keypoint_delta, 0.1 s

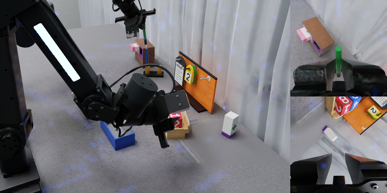R 77 437 622, 68 42 61, -25 -64 72, 27. L -8 384 1169, 41 74 53, 91 -28 -31, 9. Camera 611, 0 53 85, 100 0 0

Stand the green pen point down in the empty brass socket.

R500500500501503497499497503 L522514491501483520519474520
